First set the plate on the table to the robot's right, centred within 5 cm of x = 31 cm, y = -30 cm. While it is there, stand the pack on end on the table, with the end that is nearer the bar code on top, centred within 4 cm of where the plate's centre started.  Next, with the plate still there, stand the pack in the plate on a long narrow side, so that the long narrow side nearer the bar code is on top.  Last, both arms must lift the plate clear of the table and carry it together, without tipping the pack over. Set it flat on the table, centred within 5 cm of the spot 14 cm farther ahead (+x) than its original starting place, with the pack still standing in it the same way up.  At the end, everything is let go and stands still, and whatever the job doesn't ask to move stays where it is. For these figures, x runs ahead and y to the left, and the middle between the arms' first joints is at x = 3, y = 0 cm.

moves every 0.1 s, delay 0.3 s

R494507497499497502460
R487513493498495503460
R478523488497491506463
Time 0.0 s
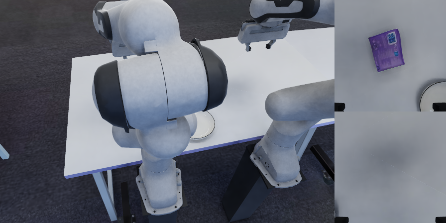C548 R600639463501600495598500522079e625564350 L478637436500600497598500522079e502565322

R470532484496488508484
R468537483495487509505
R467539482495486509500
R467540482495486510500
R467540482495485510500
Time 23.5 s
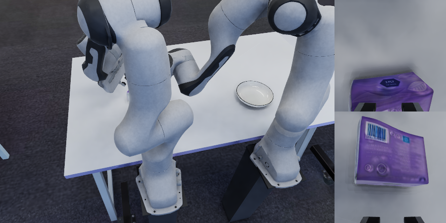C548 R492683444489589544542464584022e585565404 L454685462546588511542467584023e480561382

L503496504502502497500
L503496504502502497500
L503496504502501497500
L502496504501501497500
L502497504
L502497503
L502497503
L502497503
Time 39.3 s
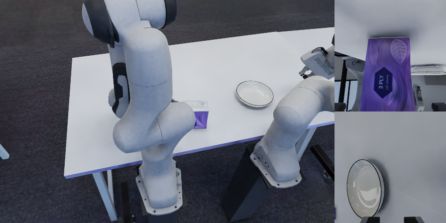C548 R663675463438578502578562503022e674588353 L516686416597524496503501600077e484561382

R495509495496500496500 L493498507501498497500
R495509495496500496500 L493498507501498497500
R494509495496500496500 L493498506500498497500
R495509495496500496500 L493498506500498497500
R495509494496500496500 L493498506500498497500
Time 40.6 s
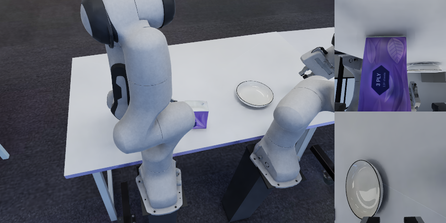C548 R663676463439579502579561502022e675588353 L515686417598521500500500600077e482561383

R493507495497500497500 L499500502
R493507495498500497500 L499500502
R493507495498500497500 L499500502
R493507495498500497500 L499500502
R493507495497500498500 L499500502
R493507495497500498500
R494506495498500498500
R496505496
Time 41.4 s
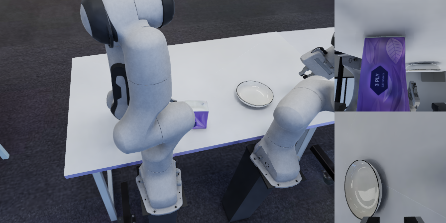C548 R663676463439580501580561502022e674588354 L515686418598521500500500600077e482561384

R496505496
R496504496
R496504496
R496504496
R496504496
R496504496
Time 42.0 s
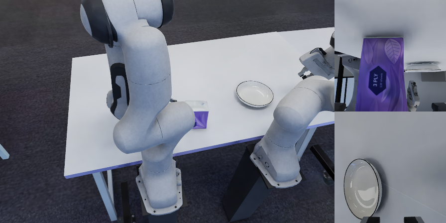C548 R662677463440580501580560501022e674587354 L515686418598521499501500600077e482562384

R497504496
R498502497
R500501498
hold
hold
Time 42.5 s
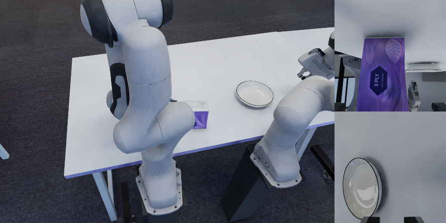C548 R661677462440580500580560501022e674587354 L515686418598521499501500600077e482562384

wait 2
L505501496500498500500
L509502492500496500500
L518504491500495500500
L525506492500494500500
L529508495500495501500
L530510497500496503500
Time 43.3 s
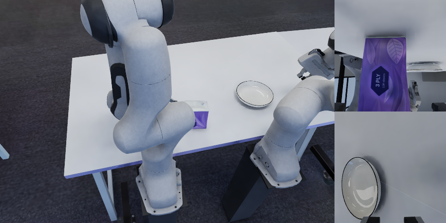C548 R662678462441581500581559500022e673586355 L515686417598520499501500600077e482562384

L527511498500497504500
L524511498500497504500
L515510498500497503500
L508509498500497503500
L502508498500497503460
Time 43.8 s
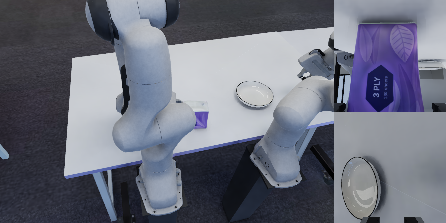C548 R662678462441581500581559500022e673586354 L526687416598518501499500600077e485562385

L500508498500497503460
L499508498500497504460
L499508498500497503460
L499508498500497503460
L499508498500497503460
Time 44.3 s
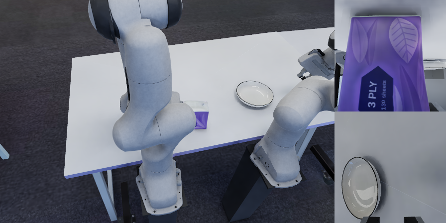C548 R662678462441581500581559500022e673586354 L529687416598518501499500600054e486562386

L499508498500497503490
L499499500500497504490
L498490502501498505490
L500477509506503508490
L502464516509507511490
L510456525513512515490
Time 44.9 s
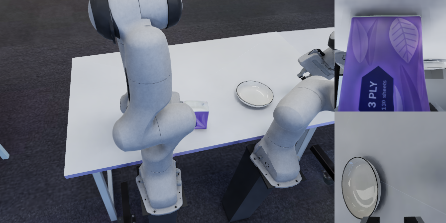C548 R662678462441581500581559500022e673586354 L529687416598518502498500600053e487561385

L516452531515515517490
L524456530516517519490
L529463526516517519490
L534473520516517519490
L537480517516516518490
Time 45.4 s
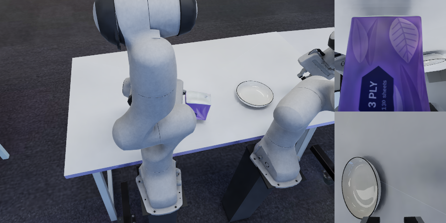C548 R662678462441581500581559500022e673586354 L532677424595529495509485598053e494557371

L540485516515516518490
L541487517515515517490
L529489514510510513490
L530490515511510512490
L531491516512511513490
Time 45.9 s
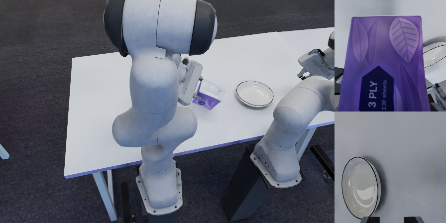C548 R662678462441581500581559500022e673586354 L545670432584551484535469588053e501556358

L525492514509509511490
L531492515510510512490
L535494517511510513490
L530495516509508511490
L535495517510509511490
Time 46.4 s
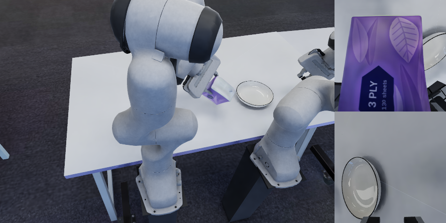C548 R662678462441581500581559500022e673586354 L557668436574565482553462576053e504556356

L537496519511510512490
L531497518509508510490
L536497519510509511490
L539498520511510512490
L532498518509508510490
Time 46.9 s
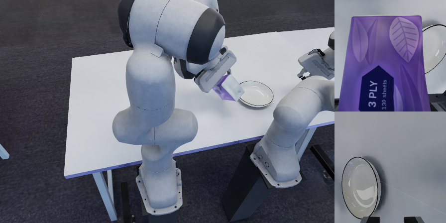C548 R662678462441581500581559500022e673586354 L569667440561577483568460561053e506557359

L537498519510508510490
L539499521512509511490
L532499518510507509490
L538499518511508510490
L540501520513509511490
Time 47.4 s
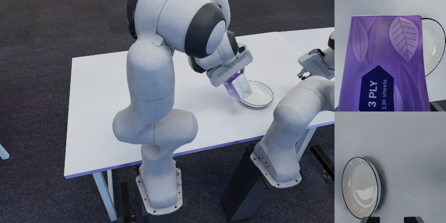C548 R662678462441581500581559500022e673586354 L581667444547587486582463544053e508558367

L545502522515511513490
L549502522516512512490
L548504522516512512490
L543505521514511511490
L532504519511507508490
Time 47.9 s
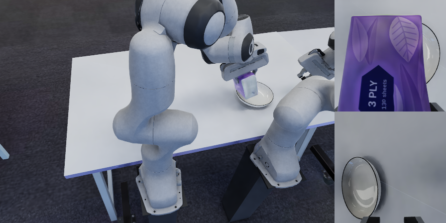C548 R662678462441581500581559500022e673586354 L593668449530595496593472523053e510560377

L526504518510506507490
L520503517510505507490
L517502516510505508490
L514500514509503507490
L511499512508503507490
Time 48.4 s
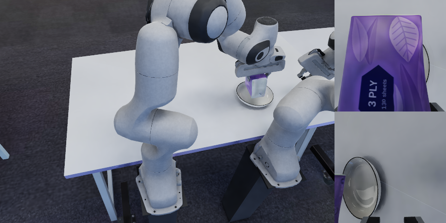C548 R662678462441581500581559500022e673586354 L607671452518598508598482502053e515564388

L509499511508503507490
L507499511508503508490
L507499511508502507490
L505498510508502507490
L504498510508501507490
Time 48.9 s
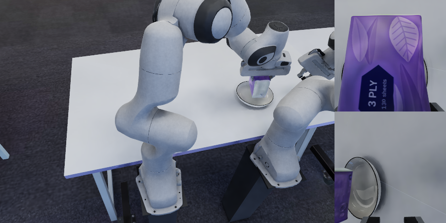C548 R662678462441581500581559500022e673586354 L612674454512598516599490490053e519567392

L501497509507499505490
L500495509505498503490
L499493509504497502490
L499493510503496502490
L499492510503496501490
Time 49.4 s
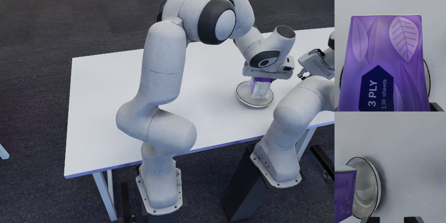C548 R662678462441581500581559500022e673586354 L614676454507597522598497483053e521569393

L499493509503496501490
L499493509503496501490
L499493508503496501490
L499493508503496501490
L499493508503496501490
L499493508503496501490
L499493508503496501490
L499493507502497501490
L499495505
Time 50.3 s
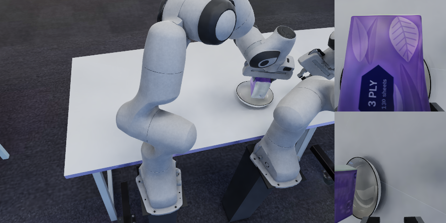C548 R662678462441581500581559500022e673586354 L614676455506597523598498483053e522569393

L499497502
L499498501
hold
hold
L498506498
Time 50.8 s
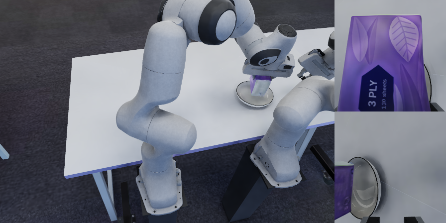C548 R662678462441581500581559500022e673586354 L613675457505597524599498485053e522569393

L498514496499499501490
L497522494
L497527494498500501490
L497527495
L498524496
L500521498
L501519498
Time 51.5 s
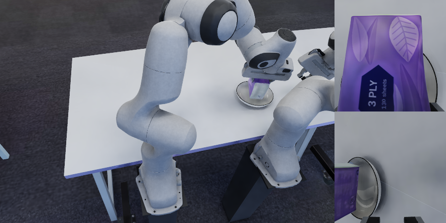C548 R662678462441581500581559500022e673586354 L613680456503597524599501486053e523570394

L502513499500500497490
L502508499500500497490
L502505499500500497490
L502505499499501497490
L502505499499501497526
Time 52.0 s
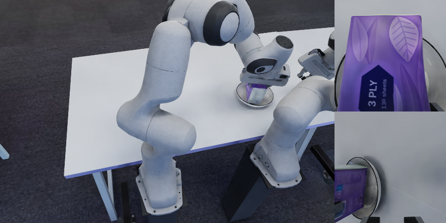C548 R662678462441581500581559500022e673586354 L612686455501597523599502486053e525573397

L502505499499501497526
L502505499499501497524
L501505499499501497500
L501505499499501497500
L501504499
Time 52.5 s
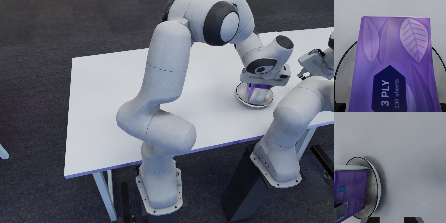C548 R662678462441581500581559500022e673586354 L612686455501597523599502486078e525573397

L500503499
L500502499
L500492497
L499483494
L496469492499500497500
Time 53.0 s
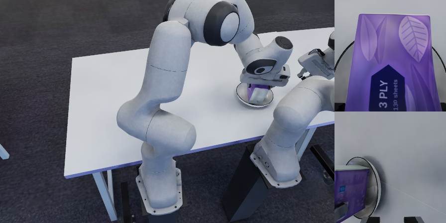C548 R662678462441581500581559500022e673586354 L613687455502597523599501486077e525573397

L492456490498501496500
L489463491498501498500
R496503499 L472473498496502495500
R492506498500501500500 L460485504493502491500
R489508497500502500500 L454493509492503489500
R484513497500504499500 L449498514492503486500
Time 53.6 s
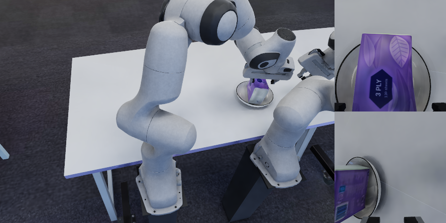C548 R662678462441581500581559500022e673586354 L614677455507597523599496487077e522569394

R479517496500505499500 L449500514492503484500
R479519495500506499500e498501495 L454501511493503484500
R474524492500507499500e498500496 L459511508493504482460
R471528491501508499500 L463521506492504481460
R476523492501507500500 L473522502494503485465
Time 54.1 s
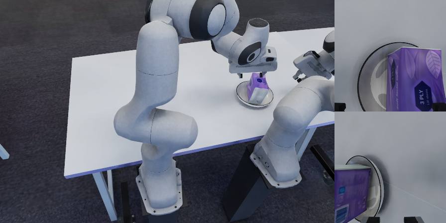C548 R656680461441581500581559499022e673586354 L600675461522597511597479487077e513566392

R479521492501506500500 L483528500495503486487
R484518494500505499500 L492530498496502487507
R488516495500505498500 L498530497496502487500
R490515495500505498500 L499528497496502489500
R493514495499504498500 L498524498497501490500
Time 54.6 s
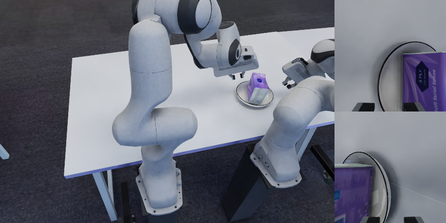C548 R646688459441581504581559494022e673587353 L588681465540592500591461487025e505567397

R497513496499503498500 L499516499498501492500
R499512496499503498500 L500512500499501493500
R500512497499503497500 L500509500500500494500
R499512497499503497500 L500508500500500494500
R498512497498503497500 L500508501500500494500
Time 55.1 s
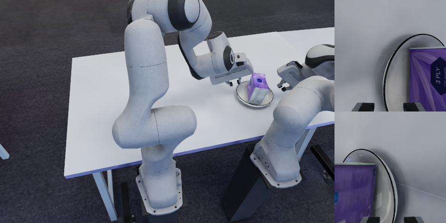C548 R641690458441580507580560492022e673587353 L588690464548587494587451488026e500573407

R498512497498502497500 L500509501499500494500
R499512497498502497500 L500509501499500494500
R501511498498502497500 L500506501500500494500
R503510498498502498500 L501503501501500495500
R504509499499502498500e500495508 L501500501501500496500
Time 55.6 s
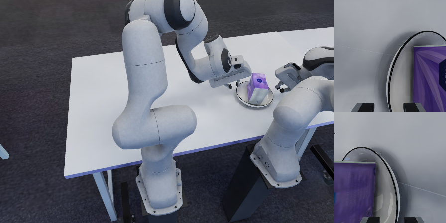C548 R639692457441580508580560491022e673587353 L587693463551585492585448489026e497576410

R505508499499501498500 L501499501501500497500
R504507499499501498500 L501498501501500497500
R504507500 L500498501501500497500
R503506500 L500498501501500497500
R503506500 L500499501501500497500
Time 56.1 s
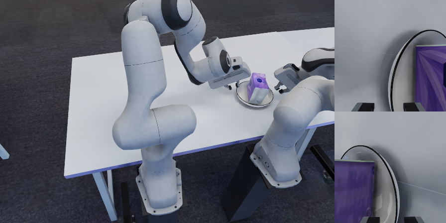C548 R638693457441581508580559490022e673586354 L587695464553584491584446489026e496577413

R503506500 L499499501501500497500
R503506500 L499499500501500497500
R503506500
R503506500
R503505500
R503503499
R503502500
R503501500
R502501500 L499501499
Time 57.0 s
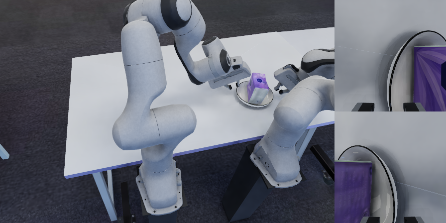C548 R639694457442581508580559490022e674586355 L588694464554584492583445489026e495578413

R502501500 L499501498
R502501500 L499501498
R502501500 L499500498
R502501500
R502501500
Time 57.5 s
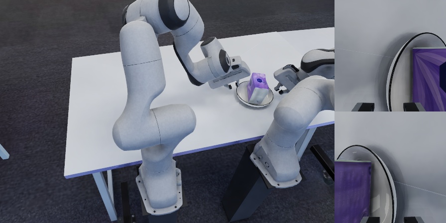C548 R639694457442581508580558489022e673586355 L588694464556582492582443489026e494578414

hold
hold
hold
hold
hold
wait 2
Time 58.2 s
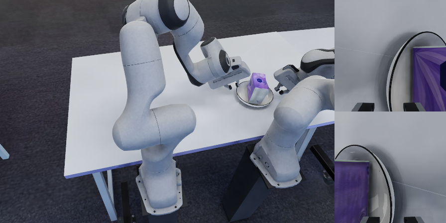C548 R639694457443582508581558489022e673585356 L588694464556583492582444489026e494578414

R496506502 L504505500
R492511502 L507510500
R492511502 L508511500
R491512501 L510514500
R492511500 L510515502
R492510500 L510515503
R493508499 L510513504
R493508499 L510512505
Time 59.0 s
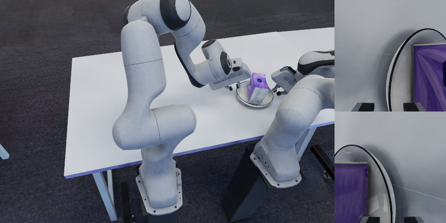C548 R637698458442581508580559489022e675586360 L589696463555583492582444488026e495579414

R493508498 L511512506
R493509498 L511512506
R493508498 L511512506
R494506498 L509510506
R495503497e502503500 L508508506
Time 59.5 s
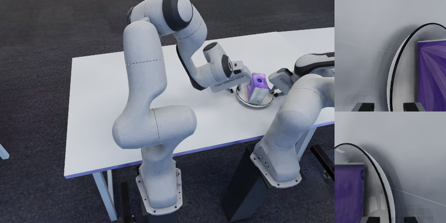C548 R635701458442581508580558489022e677586364 L590699462555583492582444488026e497581416

R496501497e501502497 L506507507
R497500497 L506506507
R497500498 L505506507
R497500498 L506505506
R496500498 L506505506
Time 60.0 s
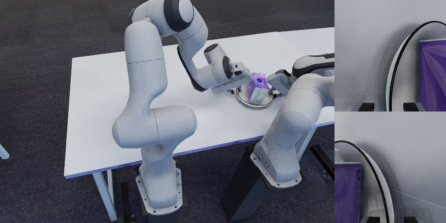C548 R634702458443582508581558489022e678586366 L591701462556583492582444489026e498582417

R496500498 L506505506
R496499498 L506505506
R496499498 L505506505
R496499498 L505505504
R496499498 L504504503
R496499498 L502503502
R496499498 L501502502
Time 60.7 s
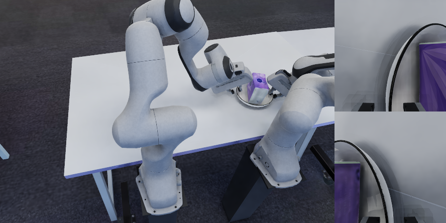C548 R634703458443582508581557489022e678586366 L592701463556583493582444488026e498583418

R497499499 L501501502
R498499499 L501501502
L501501502
L501501502
L501501501
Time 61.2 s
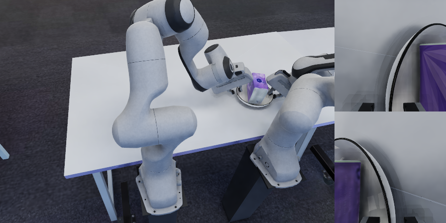C548 R634703458443582507581557489022e678586366 L592702463556583492582444488026e499584419

hold
hold
hold
hold
hold
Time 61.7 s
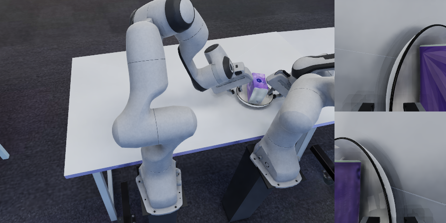C548 R633703458443582507581557489022e678586366 L592702463556583492582444488026e499584419

hold
hold
hold
hold
hold
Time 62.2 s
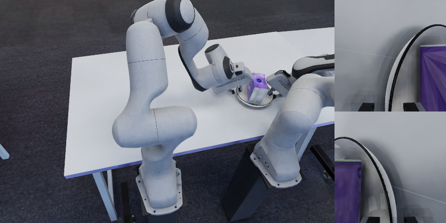C548 R633703457443582508581558489022e678587365 L593702463556583492582444489026e499584419

R501500501500500499478 L500500500500500500485
R501500500500500499478 L500500500500500500485
R501500500500500499494
R500500500499500500494
R500500500499500500494
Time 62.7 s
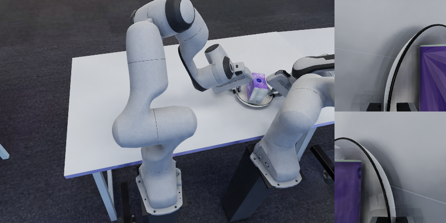C548 R633702458443581508581558489006e678587365 L593702463555583492582444489010e499584419

hold
hold
L500500500500500500491
L500500500500500500491
L500499500500500500495
L500499500500500500495
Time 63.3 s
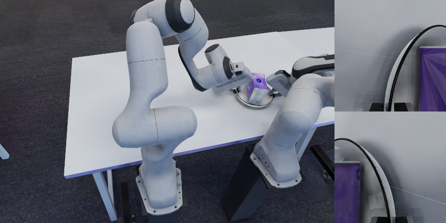C548 R633702458443582508581558489006e678587365 L593702464555583492582444489007e499584419

L500499500500500500495
R500491500 L500490500
R500482500 L500481500
R498470501 L498469500
R496463501 L496459500500499500495
R481465504500498501494 L481458500499497500496
R467469506501495502494 L466462499499494501496
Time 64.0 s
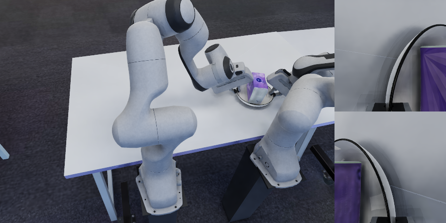C548 R634700458444582507581557489006e677586364 L593701464556583493582444488005e498583418

R467480504500495503494 L467473497499494502496
R461487505500494503494 L460482496499494502495
R457492507500493503494 L456488496499493502495
R458495508500493503494 L458490497499493501495
R453495509500492503494e514504531 L452491496500493501495
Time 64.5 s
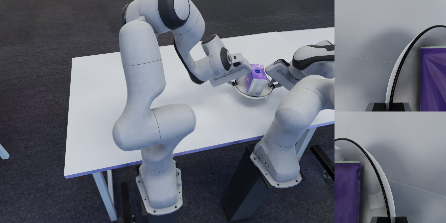C548 R629690461445583506583555492006e674584360 L588690466557582495582443491005e493576412

R450496508500492502494e512503534 L449492495500493501495
R455496505500493502494 L455493494500494501495
R454497502501494502494 L453494492501495501495
R453498499501494502494 L452495490501495501495
R457499497501495502494 L457496489501496501495
